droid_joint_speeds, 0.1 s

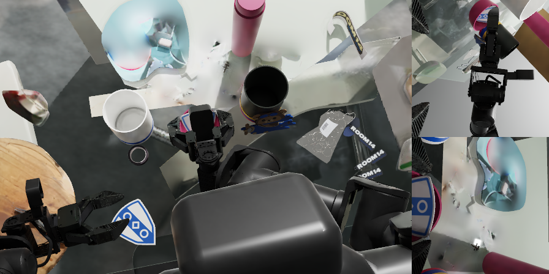R joints -14 -12 64 -77 -52 5 -55, 412 2 41, 72 0 -69, -1 -100 0, 93. L joints 7 50 -38 -70 59 -4 -75, 201 181 129, 11 -99 -10, -64 -14 76, 94. Camera 94 40 1275, 20 -4 -98, -18 -98 0

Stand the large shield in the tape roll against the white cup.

[0.04, -0.11, 0.02, -0.26, 0.00, 0.07, -0.12, 0.00, 0.35, 0.29, 0.06, -0.49, 0.21, 0.24, 0.73, 0.00]
